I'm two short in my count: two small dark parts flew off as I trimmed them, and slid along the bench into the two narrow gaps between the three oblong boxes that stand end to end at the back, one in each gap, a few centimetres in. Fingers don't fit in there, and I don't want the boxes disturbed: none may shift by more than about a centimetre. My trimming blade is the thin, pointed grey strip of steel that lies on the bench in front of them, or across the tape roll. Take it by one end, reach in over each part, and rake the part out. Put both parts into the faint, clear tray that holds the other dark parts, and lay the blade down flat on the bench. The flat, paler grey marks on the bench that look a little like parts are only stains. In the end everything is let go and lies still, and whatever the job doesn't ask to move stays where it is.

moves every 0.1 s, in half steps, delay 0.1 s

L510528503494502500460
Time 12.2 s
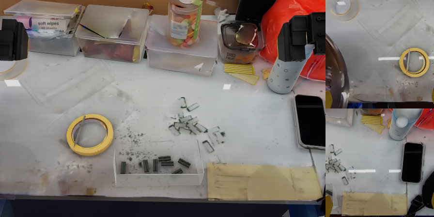C554 R567603352499587549600499503095 L429605352498589546600502501095

L522556505488504501460
L530578508484506501460
L531576512486506503473
L525570517490502503482
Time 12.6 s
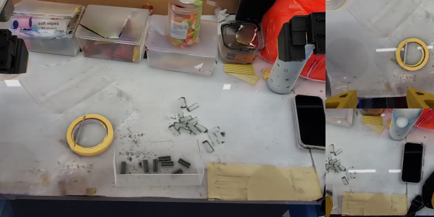C554 R567603352499587549600499503095 L434616351500593537600501497040

L525570519490502503495
L525574521488502503500
L527578521486502503500
L527578521486502503500
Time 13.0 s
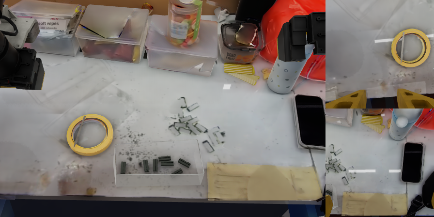C554 R567603352499587549600499503095 L439628351501596527600501493029

L527580519488502503500
L527580519488502503500
L527580517486502501500
L529580520486502501500
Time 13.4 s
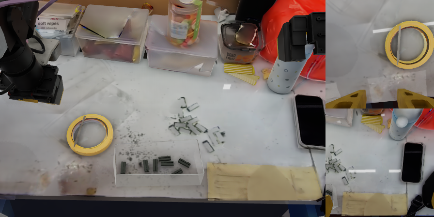C554 R567603352499587549600499503095 L444642352501599517599501489029

L529582518486504501500
L529576516486504503500
L519554513492502502500
L515544511494500502500
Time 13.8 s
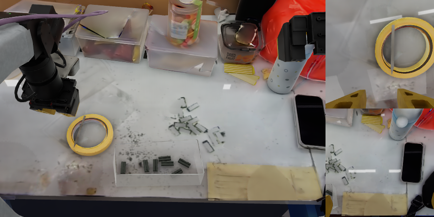C554 R567603352499587549600499503095 L449655354501600507599500485029

L514540507494500502500
L516540505492500502500
L514540503490502501500
L510532501492500502500
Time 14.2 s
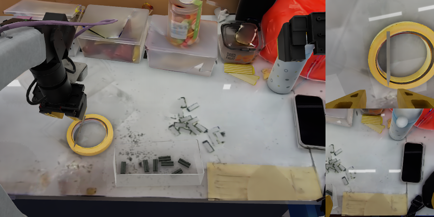C554 R567603352499587549600499503095 L451661355501600504599500484029

L508526500494500502500
L508524498494500502500
L508524496492500502500
L508524496492500502500
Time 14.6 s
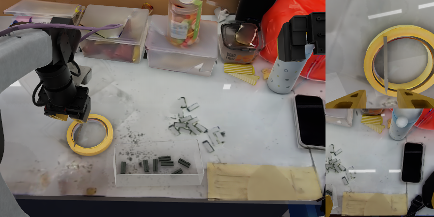C554 R567603352499587549600499503095 L452664356501600502599500484029

L508524494492500502500
L506516494494500502500
L504512494
L502508494
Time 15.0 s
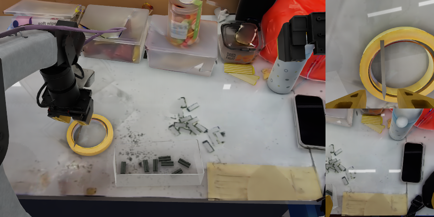C554 R567603352499587549600499503095 L453667356500600500599500483029

L502508492
L500508492
L500508492
L500506492
L500504494
L500502494
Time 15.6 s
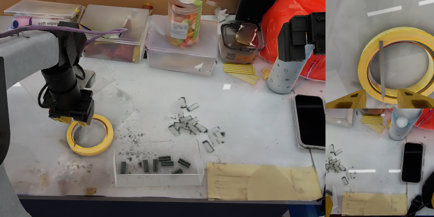C554 R567603352499587549600499503095 L453668356500600499599500484029

L498500496
hold
hold
L500522496500498500485
L502546494500498500485
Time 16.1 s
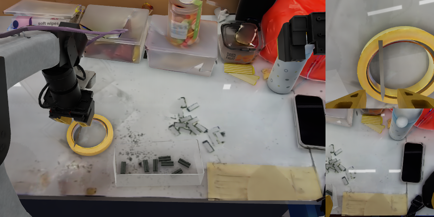C554 R567603352499587549600499503095 L453668356500600499599500484026

L502548496500498500492
L504538508
L505520520508500498500
L505516520510500499500
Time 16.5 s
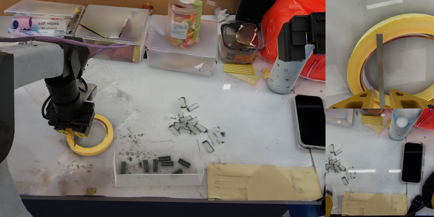C554 R567603352499587549600499503095 L453675353499600495599500485015

L503512514508500498495
L503508510504500500495
L501502512
L501500512
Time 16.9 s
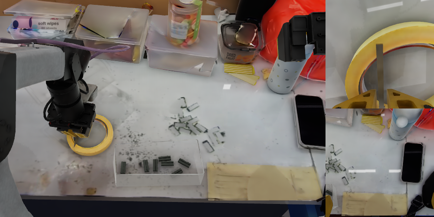C554 R567603352499587549600499503095 L453677353499600496599500485010

L501498512
L501496512
L501496512
L501496510
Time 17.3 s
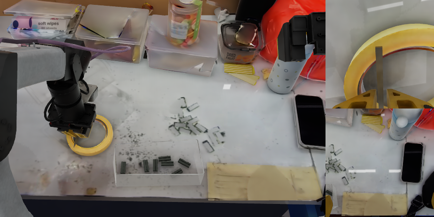C554 R567603352499587549600499503095 L453677354499600497599500485009

L502496508
L502496508
L502496508
L502496506502500498491
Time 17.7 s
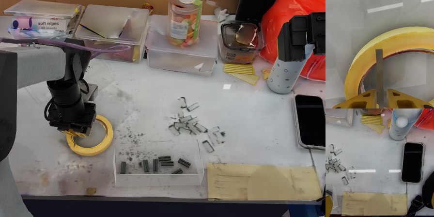C554 R567603352499587549600499503095 L453677354499600497599500485009

L502498502502500498491
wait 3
L500464498
L500428498
L500430500
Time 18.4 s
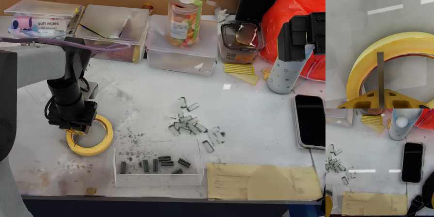C554 R567603352499587549600499503095 L454676355499600498599500485004

L500444498
L499472488
L497488484
L499490488
